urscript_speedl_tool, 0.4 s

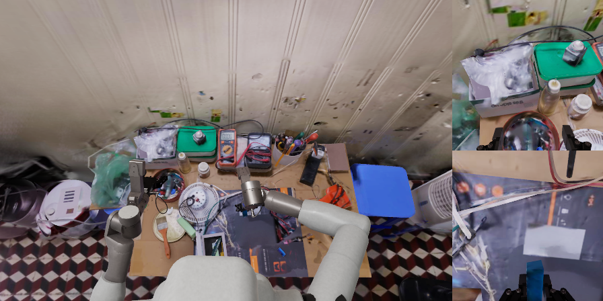R 64 1207 312, -7 100 5, 99 6 13, 18. L -281 1019 401, 10 56 82, 99 -2 -11, 70. Camera 1292, -1 90 44, 100 1 0

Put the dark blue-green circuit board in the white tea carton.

speedl(in_tool([-0.163, -0.215, -0.007, 0.19, -0.21, 0.70]), a=5) # right
rq_move(239) # right
speedl(in_tool([0.000, 0.000, 0.000, 0.00, 0.00, 0.00]), a=5) # left
rq_move(0) # left
